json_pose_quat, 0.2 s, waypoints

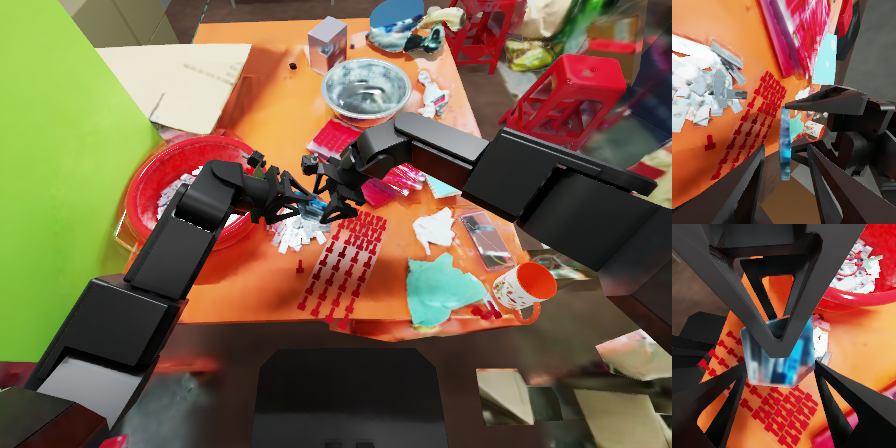R 535 63 161, -17 62 -77, 97 23 -3, 75. L 526 102 181, 20 -73 -65, 17 -63 76, 48. Base. Camera 217 26 642, 49 1 -87, 0 -100 -1
{"right": {"position": [0.535, 0.063, 0.161], "rotation": [0.277, -0.589, -0.732, -0.200], "gripper": 0.075}, "left": {"position": [0.526, 0.102, 0.181], "rotation": [0.415, 0.900, 0.122, 0.055], "gripper": 0.048}, "base": [0.000, 0.000, 0.000]}

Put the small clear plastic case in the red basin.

{"right": {"position": [0.538, 0.063, 0.165], "rotation": [0.276, -0.587, -0.733, -0.204], "gripper": 0.035}}
